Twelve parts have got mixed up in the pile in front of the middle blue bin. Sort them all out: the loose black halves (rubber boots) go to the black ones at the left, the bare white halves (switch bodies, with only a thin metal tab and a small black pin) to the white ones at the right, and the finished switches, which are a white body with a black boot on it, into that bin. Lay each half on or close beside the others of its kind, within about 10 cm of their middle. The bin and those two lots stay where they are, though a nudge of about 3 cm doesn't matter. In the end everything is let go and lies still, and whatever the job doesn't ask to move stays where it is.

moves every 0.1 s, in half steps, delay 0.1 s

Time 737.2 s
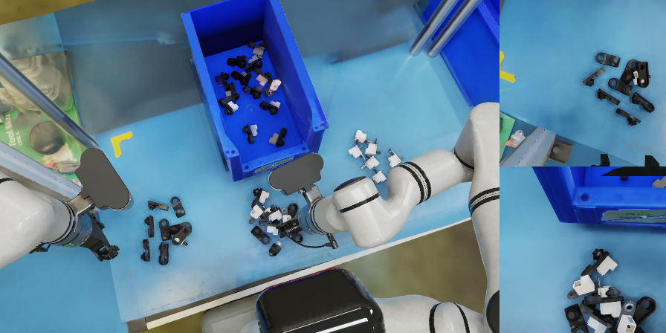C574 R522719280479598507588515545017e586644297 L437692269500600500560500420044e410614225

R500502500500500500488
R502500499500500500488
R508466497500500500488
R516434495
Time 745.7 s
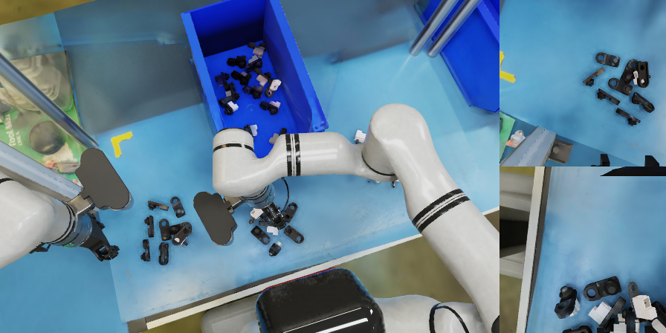C574 R515720286521597493451517586046e549633293 L437692269500600500560500420044e410614225

R500506500499500503460
R500504500498500501460
R499502503500502500467
R499500503500502500467
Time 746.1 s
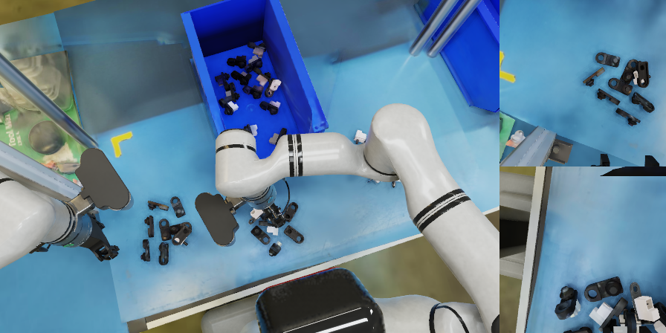C574 R515721286521598493451517585034e549634293 L437692269500600500560500420044e410614225

R490464504500500500467
R483426506
R483408522507514507490
R495408536515530512490
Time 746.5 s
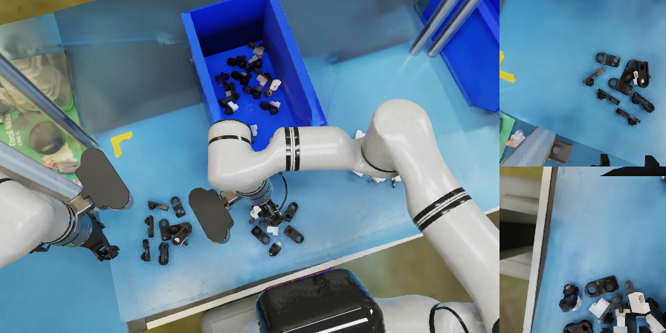C574 R513712287520598493452516586034e549629294 L437692269500600500560500420044e410614225

R506416555516534514490
R513424565514534515490
R521430574515536516490
R525434577517534515490
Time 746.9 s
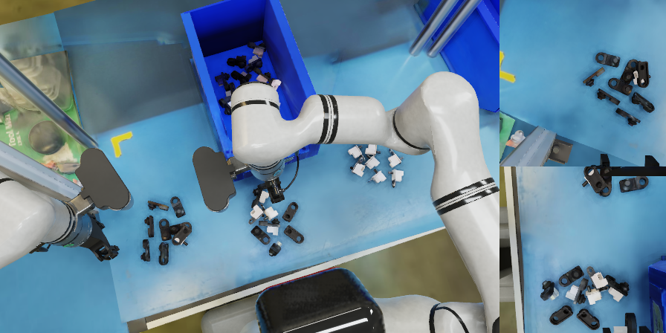C574 R513695297509600500473503596034e557620299 L437692269500600500560500420044e410614225

R528438579516534514490
R528440579514536515490
R519464549508522509490
R509488518504506502490
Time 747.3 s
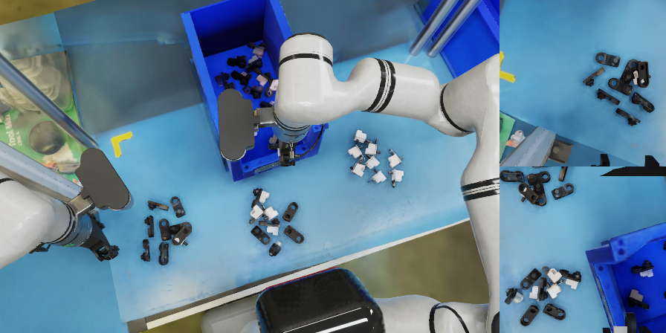C574 R518683311500600508496492600034e568614301 L437692269500600500560500420044e410614225

hold
hold
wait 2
R490514511499504503490e497510499
R465550538499514510490e488534500
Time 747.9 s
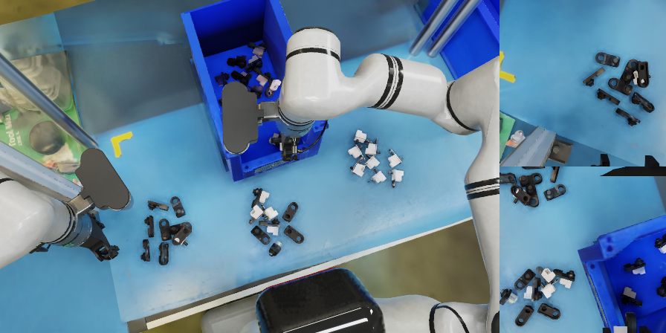C574 R518683313499600509498491600034e569614302 L437692269500600500560500420044e410614225

R446596572502522515490e480564498
R450632593506526513490e474584493
R474646594510524508490e472588485
R499634577513516501490e479578482
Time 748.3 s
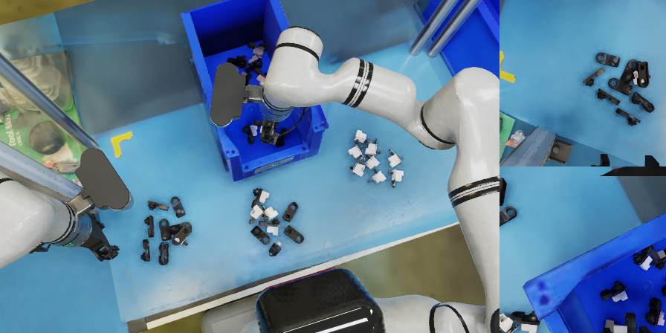C574 R510703329492599514514487598034e565625301 L437692269500600500560500420044e410614225

R509592544508508497490e486552485
R501540513e491522494
R497508502
hold
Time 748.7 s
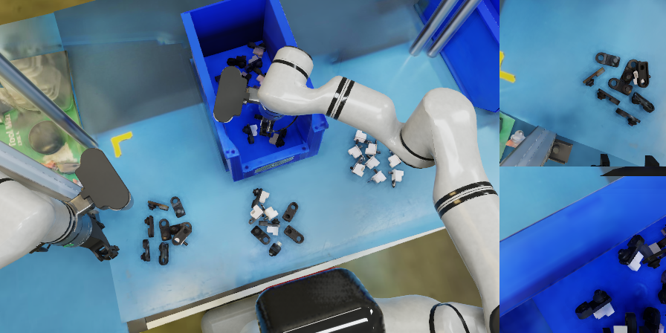C574 R511718337494598519520483596034e563634298 L437692269500600500560500420044e410614225

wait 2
R498510501
R498518501
R499516498500500500514
R500508500500500500511
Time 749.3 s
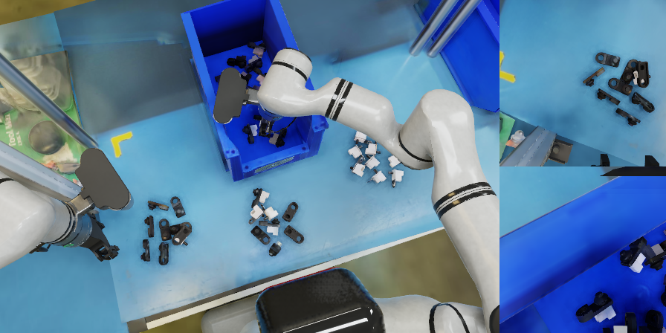C574 R510720338494598519520483596034e562635298 L437692269500600500560500420044e410614225

R500502500500500500509
R500500500
R501452494
R504404491
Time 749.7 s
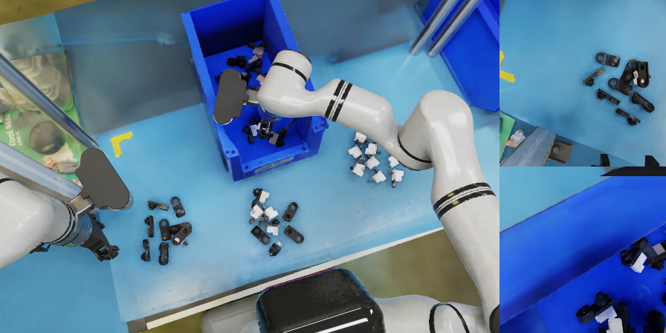C574 R511719337494598519520483596043e563634298 L437692269500600500560500420044e410614225

R509396469496512500500
R519416441490526499500
R521430421487528499500
R523434420487528499500
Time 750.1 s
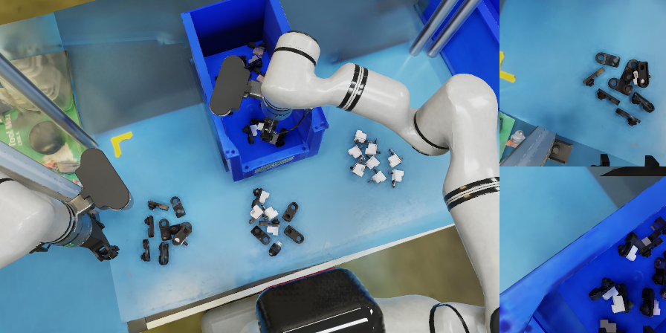C574 R512701328496599514532488594043e565627301 L437692269500600500560500420044e410614225

R524438419486528497500
R523438417486528497500
R522436415487528499500
R522438415487528499500
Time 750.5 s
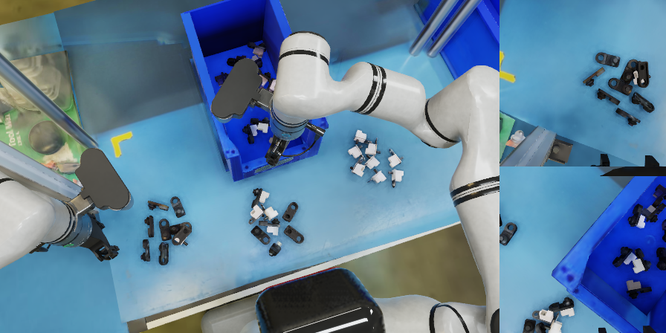C574 R517688310499600504552497585043e566622301 L437692269500600500560500420044e410614225

R513464454493514497500
R504488488e506480501
Re508484502
hold
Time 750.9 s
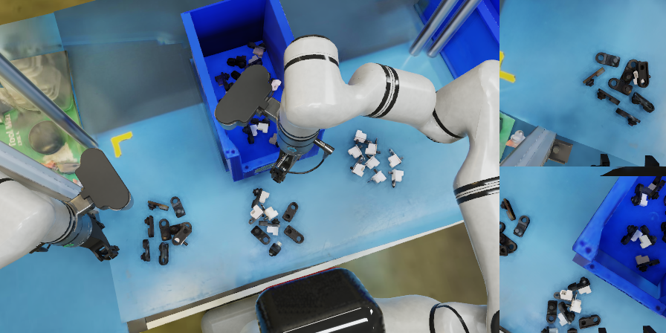C574 R519682301501600500559500581043e566619301 L437692269500600500560500420044e410614225

hold
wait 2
R499520487497502499500e503512501
R498568444492502498500e502540499
R500618384481500496500e500570496
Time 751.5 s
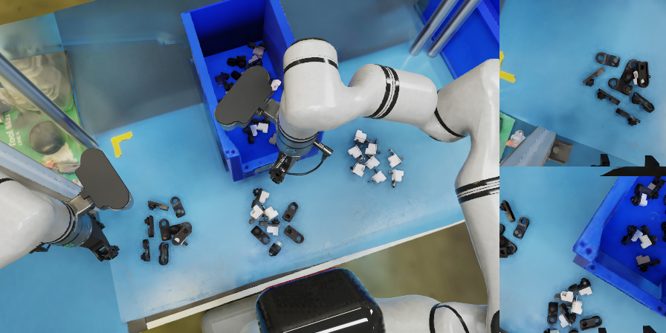C574 R519685299501600500561500580043e567620301 L437692269500600500560500420044e410614225

R508634332471496495500e498586489
R515612321466496495500e498580485
R515566366475496497500e499556487
R506526442488498500500e500526493
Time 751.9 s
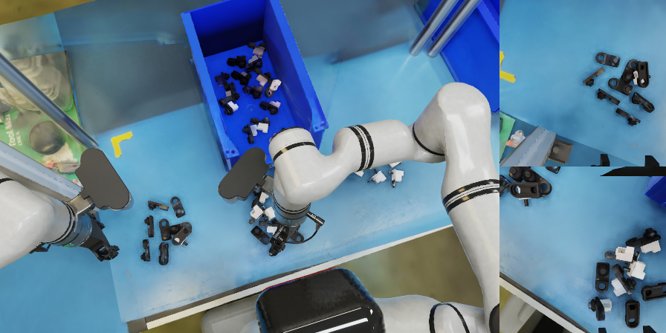C574 R521708270505598482560512579043e567633300 L437692269500600500560500420044e410614225

R500506486
hold
hold
hold
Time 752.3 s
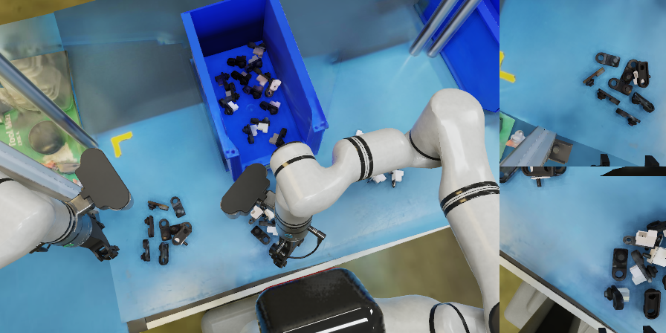C574 R521710265504598479559515579043e567636299 L437692269500600500560500420044e410614225

hold
R494510506505504511493
R490520514510506524493
R496514512508504516495
R495514510508506516500
R489520512510506524500
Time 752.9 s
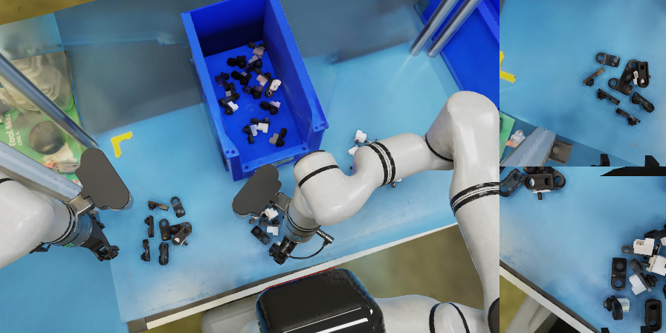C574 R520712267492598484560518578038e575639299 L437692269500600500560500420044e410614225

R492528510513506528500
R491528508514508529500
R492528503508504516500
R494528502
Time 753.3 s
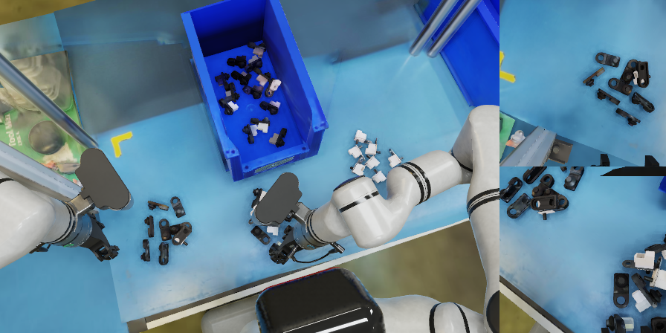C574 R518718268474596493559522578038e585645296 L437692269500600500560500420044e410614225

R490522499
R495512496498500501491
R497506499498500501491
R500504500500500500466
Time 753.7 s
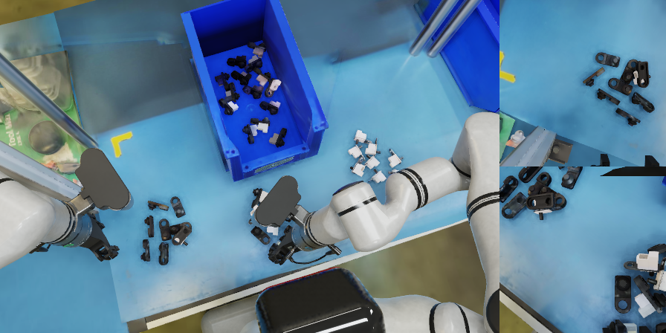C574 R516721268473596493559522578032e587648295 L437692269500600500560500420044e410614225

R500504500500500500470
R500502500500500500480
R500500500500500500480
R506476501500500500480
R514454503
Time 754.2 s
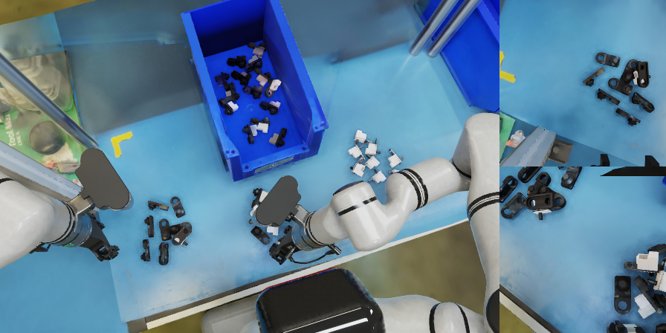C574 R517721268472596493559522577022e587647295 L437692269500600500560500420044e410614225

R510436534507516500490
R504428563514530500490
R496428580518534503490
R495434586518534505490
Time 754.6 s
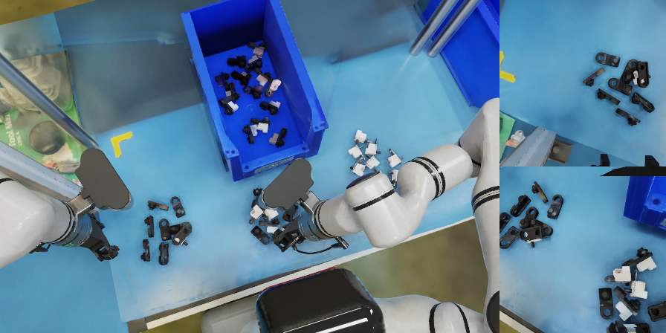C574 R517708276471596503570519568022e586640298 L437692269500600500560500420044e410614225

R492436588518534505490
R492436588518534503490
R490436589518534503490
R488438590517534504490
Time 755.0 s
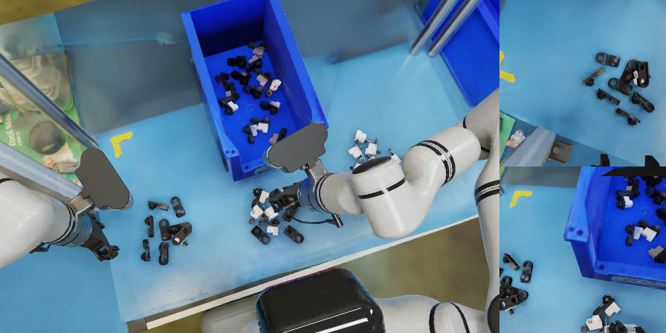C574 R516695293471593521585515550022e583631301 L437692269500600500560500420044e410614225

R488438590517536504490
R487438588517536504490
R491462553511520503490
R496486517504504500490
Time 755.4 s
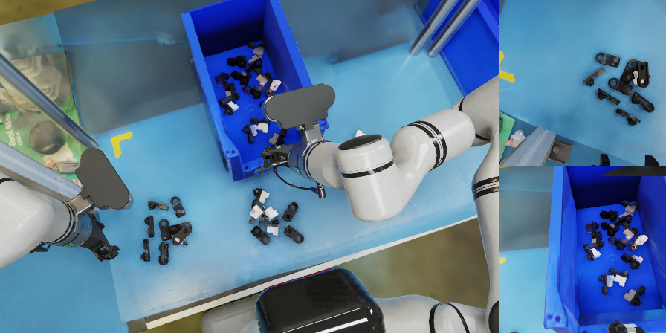C574 R513684310476589537595513530022e578624302 L437692269500600500560500420044e410614225

hold
hold
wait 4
R494502506499502503490e500504500
R480510524500508504490e494510499
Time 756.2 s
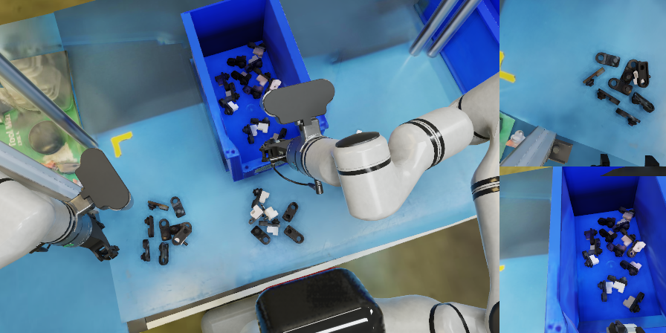C574 R513683311476589539595513529022e577623302 L437692269500600500560500420044e410614225

R465522546500514507490e485520498
R456532565502516506490e479530497
R461540581505518504490e475534494
R472546586508518502490e476534492
